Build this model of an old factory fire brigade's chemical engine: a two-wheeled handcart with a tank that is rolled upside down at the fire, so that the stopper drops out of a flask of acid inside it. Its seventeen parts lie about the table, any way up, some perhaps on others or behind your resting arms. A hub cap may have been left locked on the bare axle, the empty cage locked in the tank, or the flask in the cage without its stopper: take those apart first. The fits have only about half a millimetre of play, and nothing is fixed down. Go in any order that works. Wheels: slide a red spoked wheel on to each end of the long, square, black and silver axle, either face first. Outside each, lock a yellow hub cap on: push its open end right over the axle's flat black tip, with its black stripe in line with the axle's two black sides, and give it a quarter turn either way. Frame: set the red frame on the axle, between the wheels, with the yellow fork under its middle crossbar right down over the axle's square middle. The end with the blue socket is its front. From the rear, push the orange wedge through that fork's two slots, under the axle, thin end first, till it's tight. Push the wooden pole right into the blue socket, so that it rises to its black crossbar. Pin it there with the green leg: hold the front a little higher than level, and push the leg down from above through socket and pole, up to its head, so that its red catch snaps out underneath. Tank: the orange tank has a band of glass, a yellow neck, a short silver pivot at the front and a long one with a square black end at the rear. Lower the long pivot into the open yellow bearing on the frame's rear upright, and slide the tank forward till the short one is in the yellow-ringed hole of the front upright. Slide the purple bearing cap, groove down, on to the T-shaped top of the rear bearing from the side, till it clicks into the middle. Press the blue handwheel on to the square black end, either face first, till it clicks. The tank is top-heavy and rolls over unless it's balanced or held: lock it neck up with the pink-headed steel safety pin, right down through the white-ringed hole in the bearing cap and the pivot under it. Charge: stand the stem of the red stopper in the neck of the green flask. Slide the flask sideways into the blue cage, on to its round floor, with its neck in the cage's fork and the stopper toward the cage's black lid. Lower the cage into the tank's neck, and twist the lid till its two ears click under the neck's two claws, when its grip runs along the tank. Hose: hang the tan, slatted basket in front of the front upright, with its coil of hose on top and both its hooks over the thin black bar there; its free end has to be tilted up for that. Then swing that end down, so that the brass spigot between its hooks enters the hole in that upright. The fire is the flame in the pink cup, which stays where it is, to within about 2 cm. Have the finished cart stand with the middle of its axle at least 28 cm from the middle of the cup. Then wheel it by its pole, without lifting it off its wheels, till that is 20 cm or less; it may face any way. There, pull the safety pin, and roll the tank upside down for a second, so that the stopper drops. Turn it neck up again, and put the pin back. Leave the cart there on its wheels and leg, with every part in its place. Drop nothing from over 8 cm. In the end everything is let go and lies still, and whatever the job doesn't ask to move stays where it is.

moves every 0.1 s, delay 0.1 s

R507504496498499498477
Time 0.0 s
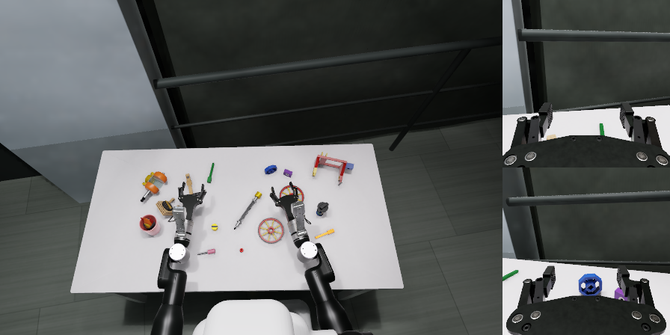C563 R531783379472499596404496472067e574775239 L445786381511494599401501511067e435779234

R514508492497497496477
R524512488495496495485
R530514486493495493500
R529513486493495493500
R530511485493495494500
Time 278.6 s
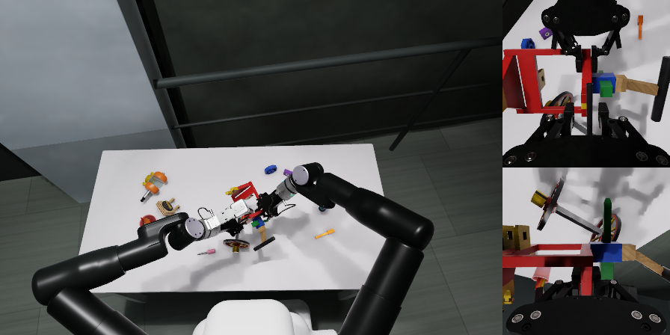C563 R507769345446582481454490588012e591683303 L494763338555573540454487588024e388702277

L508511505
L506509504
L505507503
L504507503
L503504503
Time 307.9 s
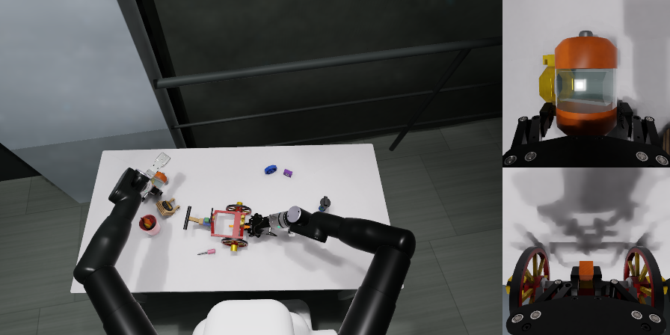C563 R496808344429570507510500599014e596714303 L397810388491593537417472549066e401720290

L499503499500501500477
L499503498500500500484
L499502498500500500484
L499502498499500500484
L499503498
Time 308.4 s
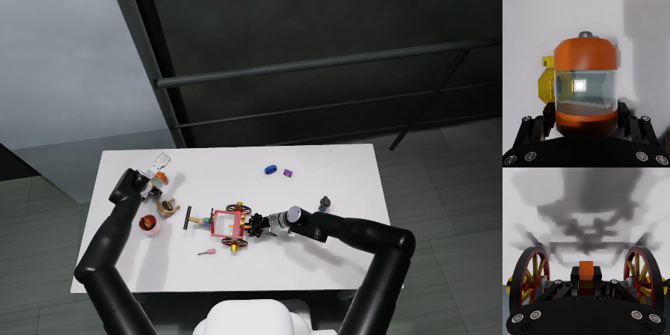C563 R496808344429570507510500599014e596714303 L397810389491592537418472550061e401720290

L499502498
L499502498
L500502498
L500502498
L499502498
L499502498
L500502498
L499495499
L499488501500500500490
L501478502501501500490
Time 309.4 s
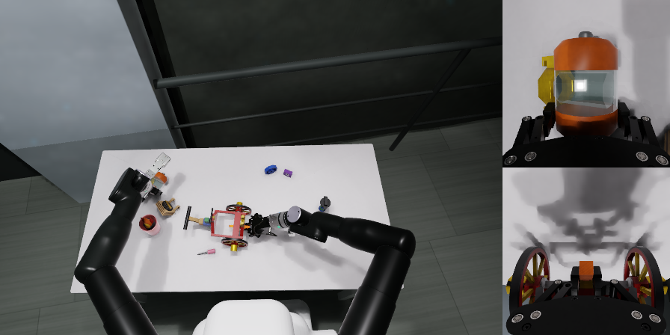C563 R496808344429570507510500599014e596714303 L397810388491593535418473550061e401719290

L502468504502503500490
L510473504502509500490
L515482504502513500490
L521491502501517500490
L522493501501518500490
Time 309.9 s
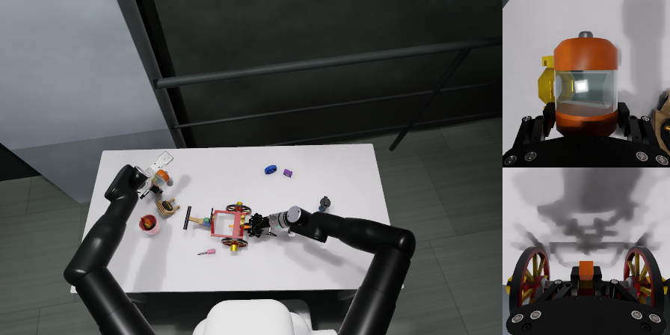C563 R496808344429570507510500599014e596714303 L403802388498593537428473564061e398714288

L523494501501519500490
L523494501501519500490
L523494501501519500490
L523494501502519500490
L524494502502519499490
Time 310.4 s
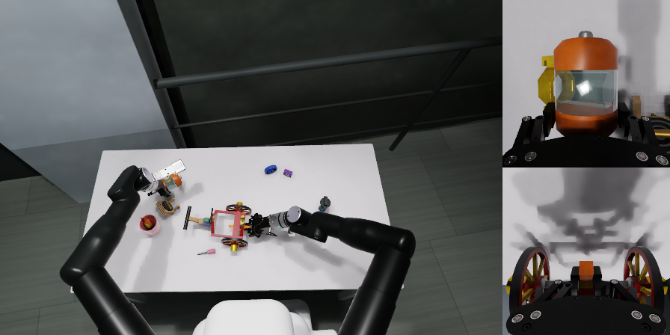C563 R496808344429570507510500599014e596714303 L415802386511593536454473585061e398711288

L524495501501519499490
L523495502501519500490
L523494502501519500490
L523494502501518500490e506503504
L523494502502518500490e506504505
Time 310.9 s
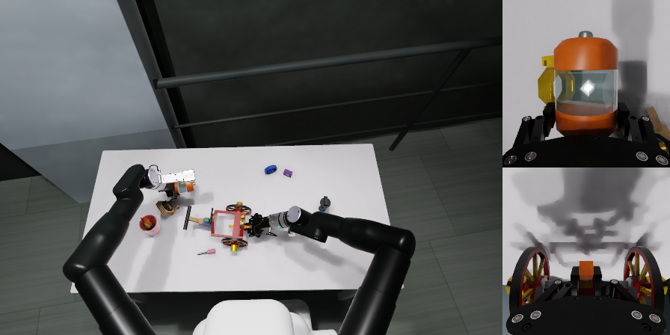C563 R496808344429570507510500599014e596714303 L426802385522593530483473595061e400711290

L526495502502519499490
L524496501501518499490
L514496502500510500490
L509500502500507500490
L510503502501508499490
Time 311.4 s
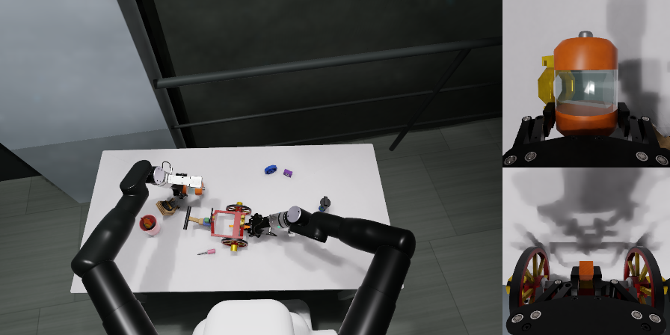C563 R496808344429570507510500599014e596714303 L436802385530593523511473596061e404712293

L510504501501507500490
L507503501501505500490
L505502503501503499490
L503503503
L502504503
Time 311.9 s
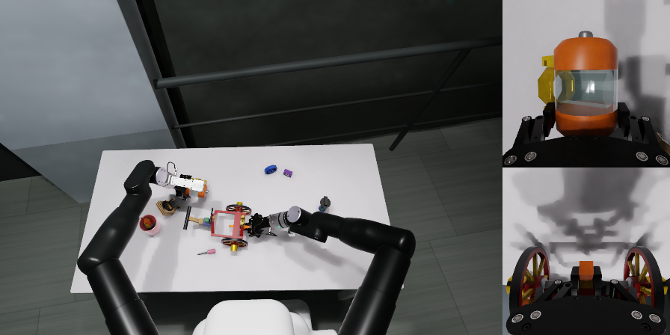C563 R496808344429570507510500599014e596714303 L438805384531593520518473595061e406714294

L503504503
L502502503
L502499503
L502497503
L502496504
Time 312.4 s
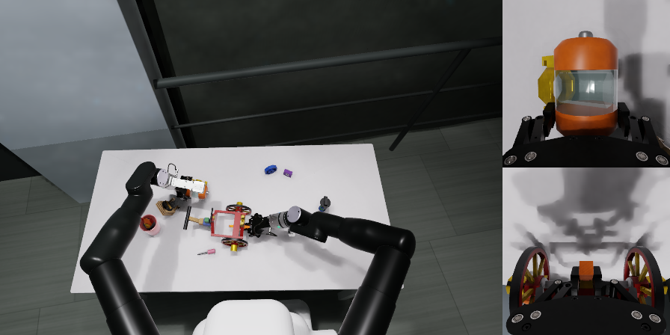C563 R496808344429570507510500599014e596714303 L439807384532593521518473595061e406715295

L502496503
L502496503
L501497502
L500497502
L501498502
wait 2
